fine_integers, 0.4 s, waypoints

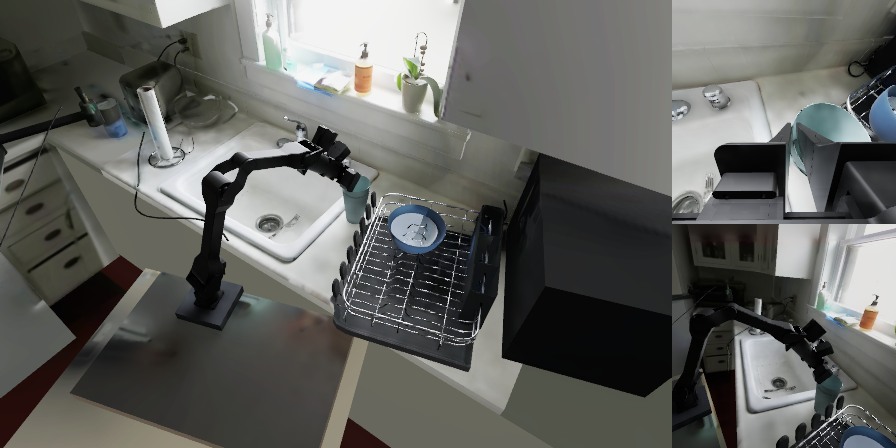R 462 -285 156, 57 -49 -66, -58 -81 11, 5. Camera -546 -543 1000, 67 20 -71, 29 -96 0
46233,-28474,15588,24774,-7294,10719,460

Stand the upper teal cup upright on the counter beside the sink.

46228,-28477,16048,24790,-7305,10682,0
